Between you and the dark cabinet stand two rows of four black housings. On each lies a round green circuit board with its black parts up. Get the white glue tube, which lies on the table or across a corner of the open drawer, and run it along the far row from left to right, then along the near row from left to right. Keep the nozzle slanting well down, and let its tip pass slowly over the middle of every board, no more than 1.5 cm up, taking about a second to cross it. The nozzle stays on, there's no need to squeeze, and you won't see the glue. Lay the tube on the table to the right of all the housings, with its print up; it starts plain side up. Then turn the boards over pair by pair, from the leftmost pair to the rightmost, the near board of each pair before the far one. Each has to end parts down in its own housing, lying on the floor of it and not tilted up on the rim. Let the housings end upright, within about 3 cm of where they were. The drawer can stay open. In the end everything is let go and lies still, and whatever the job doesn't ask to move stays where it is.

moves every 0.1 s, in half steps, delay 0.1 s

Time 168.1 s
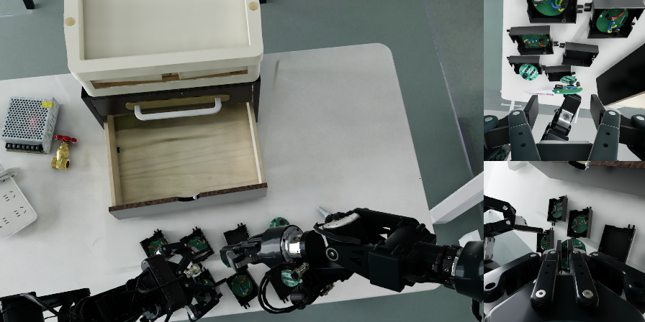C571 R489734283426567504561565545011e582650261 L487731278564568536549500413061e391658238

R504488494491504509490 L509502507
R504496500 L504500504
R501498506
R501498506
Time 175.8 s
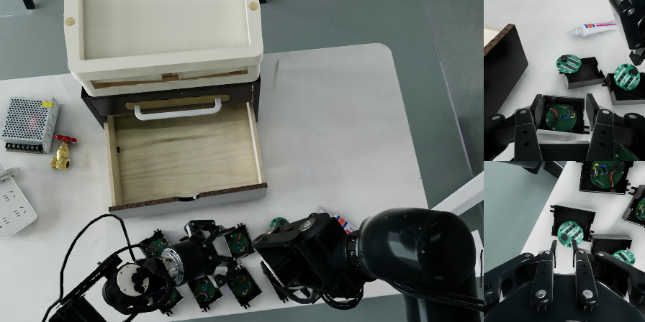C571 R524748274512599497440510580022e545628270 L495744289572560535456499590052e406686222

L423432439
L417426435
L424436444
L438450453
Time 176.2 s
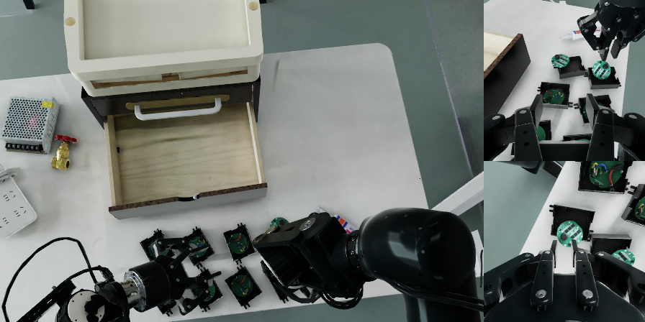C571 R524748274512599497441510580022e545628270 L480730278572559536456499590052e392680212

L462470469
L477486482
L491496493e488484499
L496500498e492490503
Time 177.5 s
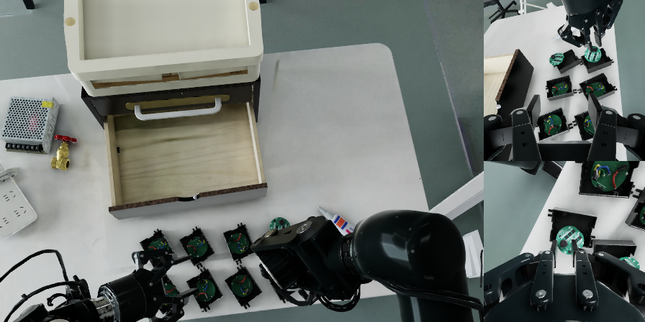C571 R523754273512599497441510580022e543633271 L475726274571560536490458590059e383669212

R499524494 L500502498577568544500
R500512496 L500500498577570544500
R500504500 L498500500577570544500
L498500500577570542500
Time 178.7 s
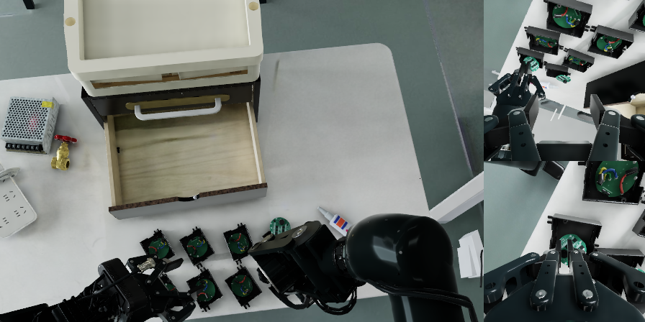C571 R523756272513599497440510580011e543635271 L474726273565567536552496414061e382652228

R492468505507520507490 L502498500557560535500
R485472507515534511490 L502498500544548528500
R479474510520558522490 L502498500527530516500
R473476510526576530490 L502498500513516509500e512474525
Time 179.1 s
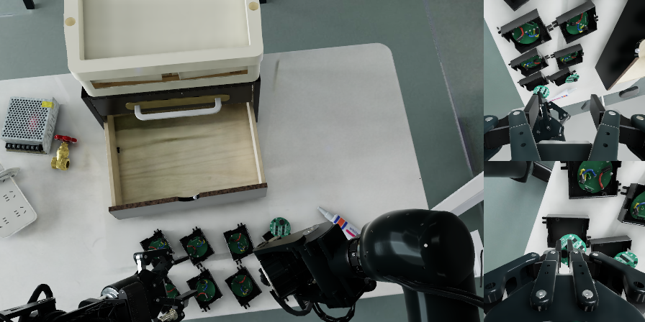C571 R518750274504600505462496592011e552635270 L474726273564568536516534407061e383647233

R479476510523590540490 L502500500506506502500e512474525
R476476504518596548490
R479476508512600553490
R477476508509600559490e523494494
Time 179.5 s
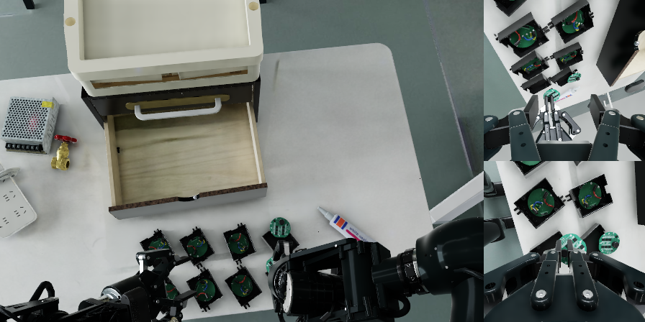C571 R511744277480595525529481594011e567641269 L474726273564568536513536408061e385644236

R481480506501592562490e471450514 L504500502e512484519
R466464525504594571490e450450520 L508500503e516482523
R461456531499602582490e496500502 L521506508
R461456529492606592490e531546485 L535510513
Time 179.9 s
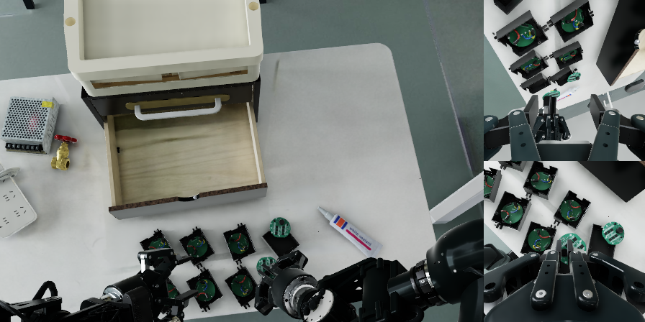C571 R505741278462584539575503566011e572644267 L476727274564568536513536408061e388643239

R466462523482600599490e569580462 L555514519
R475470516474588598490e588604435 L566518522e560520551
R491486511476562574490 L565518517e560516549
R495494508479544560490 L557516517
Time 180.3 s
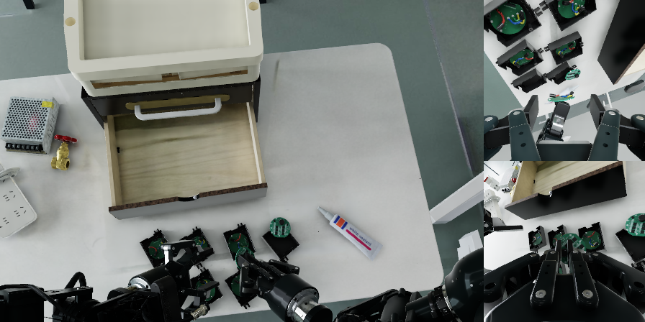C571 R497733282442558557577563514011e581657259 L487730278564568536514536408061e395647246

R498498504485528539490 L537512511
R506504502490516521490e530540450 L523506508
R502500502497506510490e519522469 L508504503
R508506499
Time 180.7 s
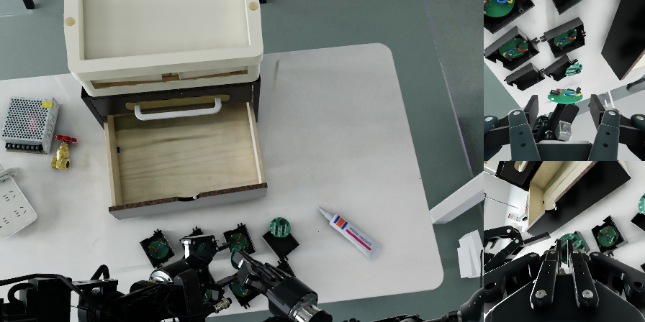C571 R496732282439550561563578500011e588666251 L493731280564568536513536408061e401649250

R504502500
R502498504
R502498504
R502498504
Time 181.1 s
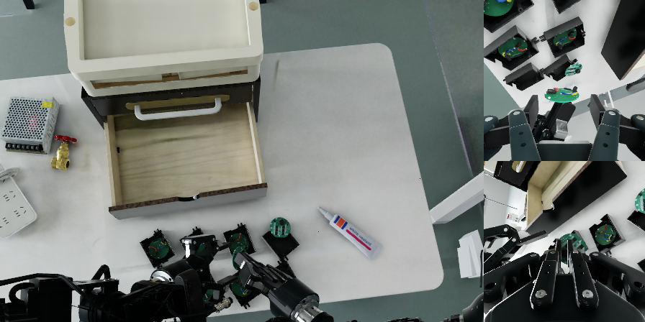C571 R496732282439551561563577499011e589666249 L493732280564568536513536408061e401649250

hold
hold
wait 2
L504506502
L510512505502502500500
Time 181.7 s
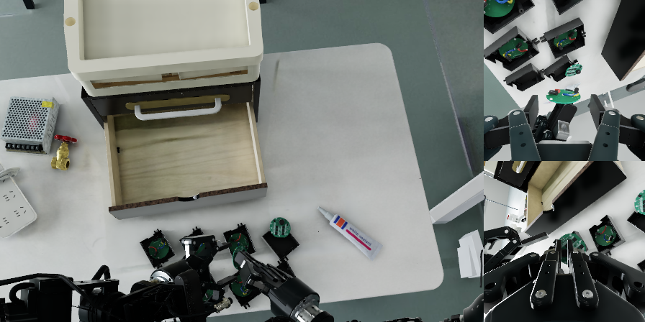C571 R496732282439550561563577499011e589666249 L493732280564568536513536408061e402650250

L517524509504504500500
L521534512504506500500
Re509510485 L517528507
Re510512481 L510518503500504500500e523500512
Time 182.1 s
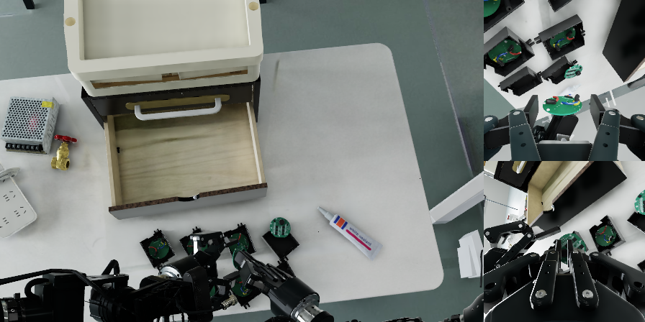C571 R496731283439549562563578500011e589667249 L496736283565567536511539409061e406652252

R504508494 L504508498e515492509
hold
L500500502502500500473
L500500500502500500473
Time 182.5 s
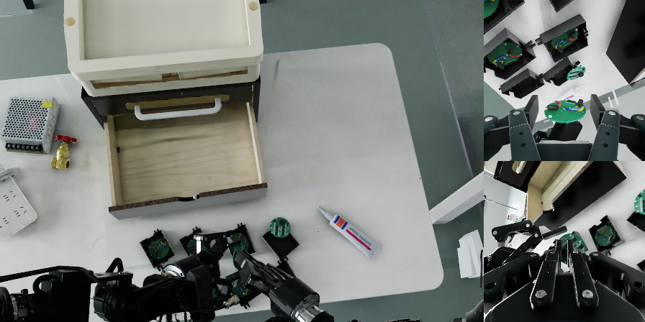C571 R496732282439550561563578499011e590668247 L497737282565567535510539408053e408652253

L500500500500500500482
L500500498500500500491
L500500500500500500491
L500500500500500500491
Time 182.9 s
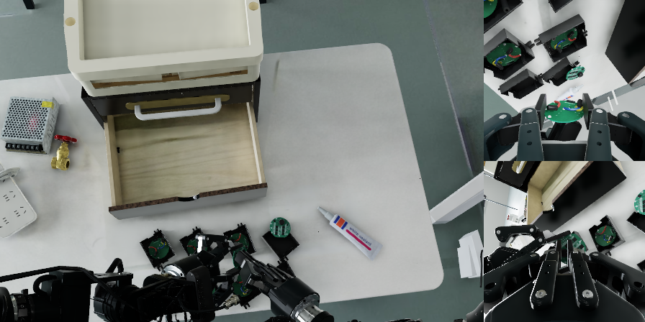C571 R496732282439550561563578499011e590668247 L497737282565567536510539409044e408652253

hold
hold
R500500500500500500514
R500500500500500500507
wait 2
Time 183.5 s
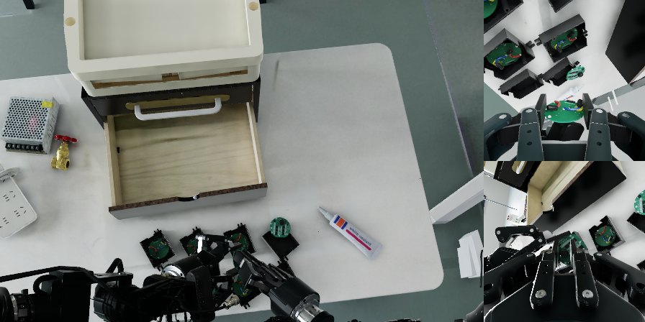C571 R496732283439550561563577499018e590667247 L497737282565567536510539409044e408652253

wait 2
R511490493
R521480486
R540470479
R552462474500500496500
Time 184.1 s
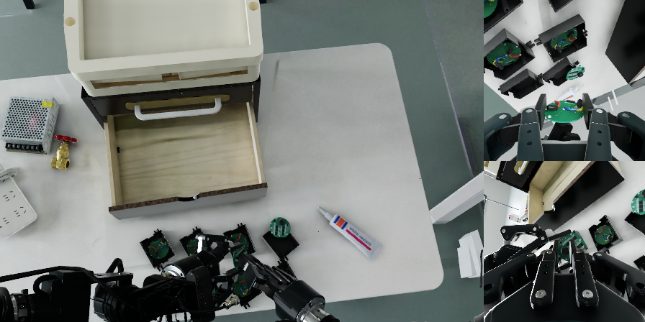C571 R500729280439550561563578499017e594664246 L497737282565567536510539409044e408652253

R547478492504488480500 L504502498490490495490
R533498513507478466500e517452507 L506504497481482488490e502508498
R525514540514460447500e495444532 L513510491464464479490e499526490
R524530548516448433500 L519514490448450472490
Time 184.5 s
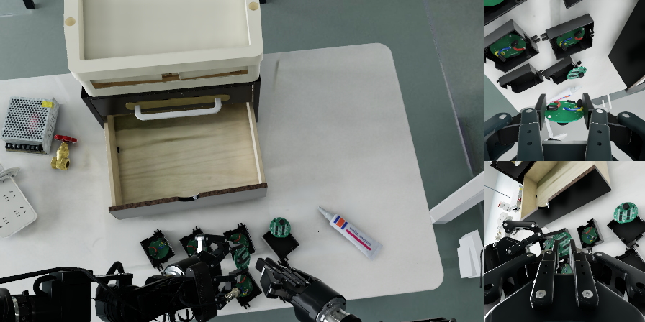C571 R507729279443563552579560514017e596654248 L498738282566567535526524406044e407656251

R522530568518434429505 L527514484433438462490
R514532567514422431505 L529516484425432458490
R516532570509416437500 L532516483423430458490
R514532567507414442500 L531516485423428458490
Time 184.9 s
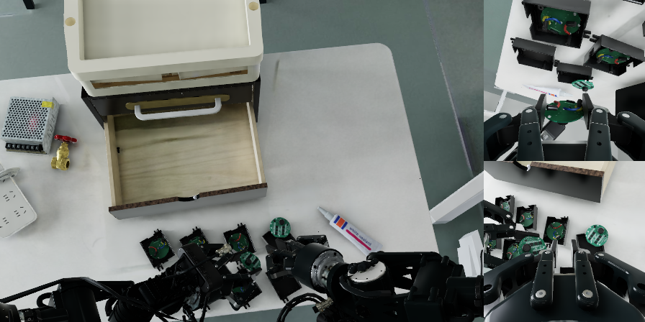C571 R513738290458586530577517562022e586642259 L504741279568565533565466432044e407667245

R517532566502414450500 L533514485421428457490
R511534559496414455500 L531514485419430459490
R508532549495434467500 L531512487419430459490
R499530536496452480500 L533512489419430459490
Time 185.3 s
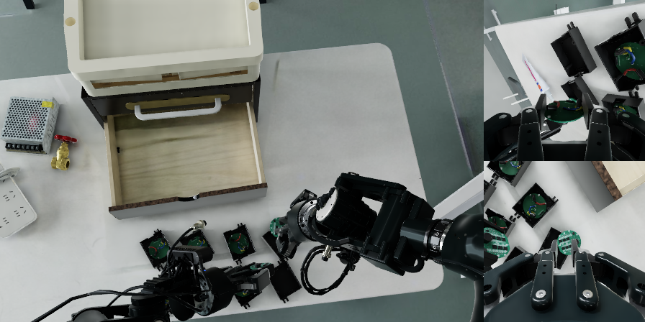C571 R518746301476597508533500594022e570638268 L510743277571563532566425503043e410680235

R495526516497472490500 L533512489419432461490
R493518507498488496500e463506507 L533512489417432461490
R494510498e478498504 L531512491417432461490
R494502500 L531512491415432461490e541530465
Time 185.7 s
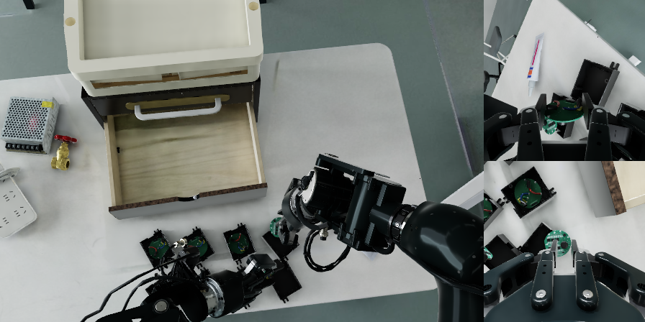C571 R518750303480598504521501598022e561639270 L516746275573562530525435572043e416690225

R494498500 L531512491417434463490e540522473
L529512494420438467490
L522516496436450473490
L520520496450462478490
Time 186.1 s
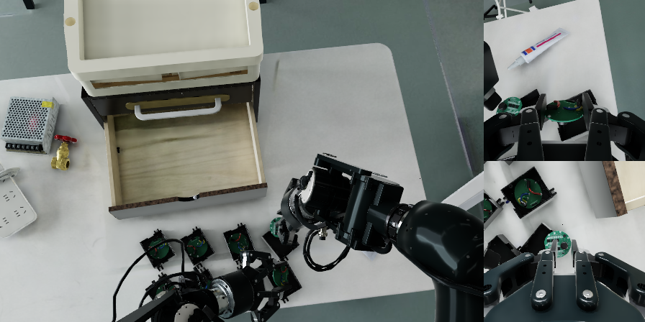C571 R518750303480598504521501598022e560639271 L521749274574560529476484596043e424695219

L512526497471478488490e516502501
L506528499488490495490e505496514
L500524500
L498518500
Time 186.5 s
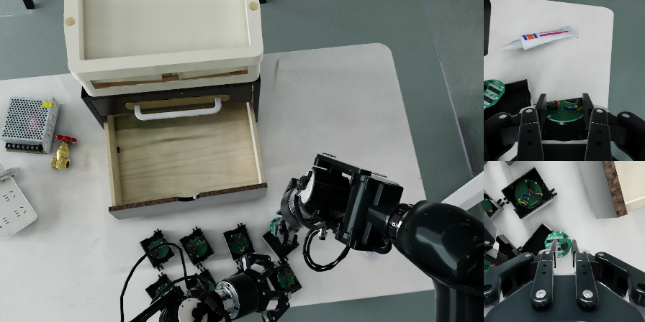C571 R517750303479598504521501598022e559639271 L522754274575560528465499594043e427696218

Re490492501 L500508500
Re490492501 Le497496512
Le497496512
hold
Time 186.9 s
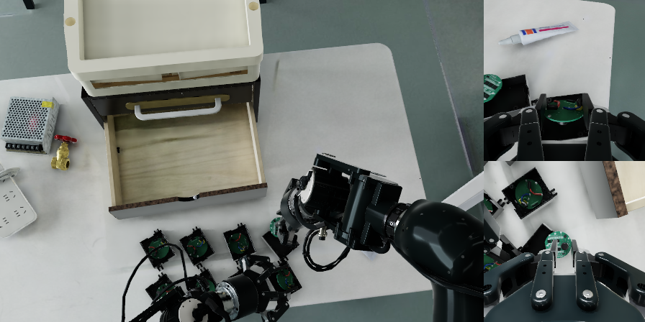C571 R517750303479598504520501598022e558638271 L522755273575560528465500594043e427695219

hold
hold
hold
hold
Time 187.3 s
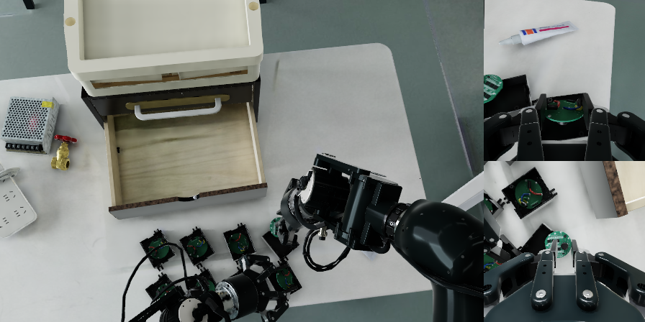C571 R517750303479598504521501598022e558638271 L522755274575560528465499594043e427695219

hold
L502500500
L502498502
hold
Le495492518
Le495492518
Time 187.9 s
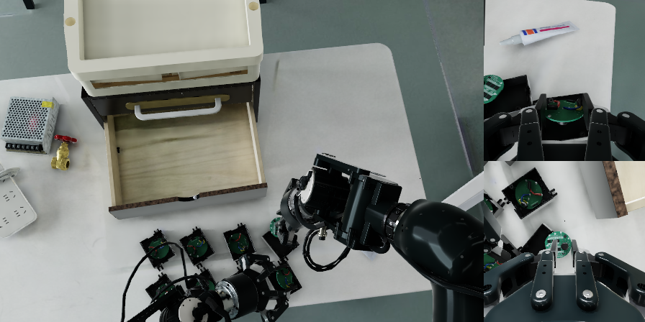C571 R517750303479598504521501598022e558638271 L523755274575560528465500594043e427695220

hold
L502500500500500500514
L502500498498500500510
L502500498498500500507
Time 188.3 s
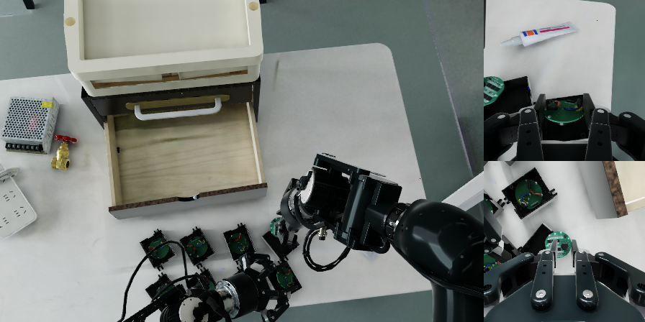C571 R517750303479598504521501598022e558638271 L523755274575560528465499594053e426694221

hold
hold
hold
hold
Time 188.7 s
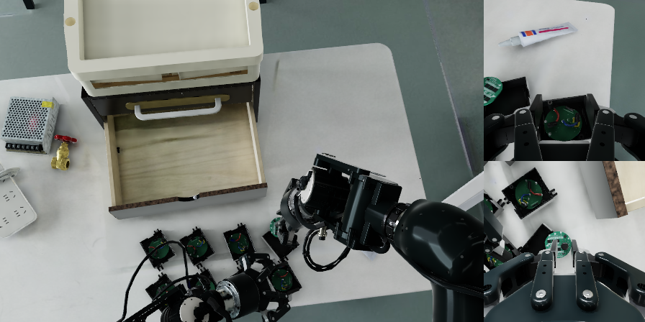C571 R517750303479598504521501598022e558638271 L523755274575560528465499594053e426694222

L498500500
L494490500
L492478497
R500498500 L478464498e459486511
R500494500 L462458497e443482511
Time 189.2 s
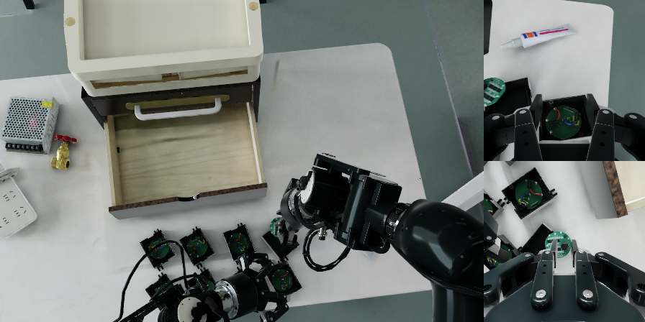C571 R517750303479598504520501598022e558638271 L521751273575560528465500594053e421693222

R500498500 L432454500
R502502500 L412452501
R502504500 L389446503
L376444500
